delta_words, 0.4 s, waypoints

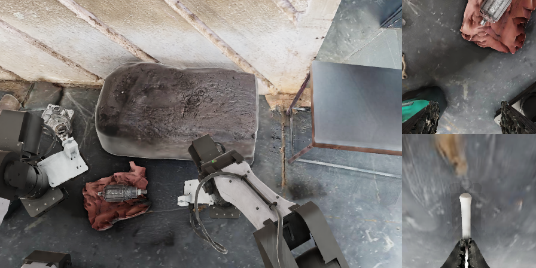R 63 933 255, 11 99 4, 5 -5 100, 5. L -295 759 236, -1 98 19, 58 17 -80, 51. Camera 963, 0 91 42, 100 0 0

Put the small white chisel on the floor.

R left 8 down 10 away 9 tipaway 2 cw 2 tipleft 3 close 5 L right 0 tipaway 0 open 1
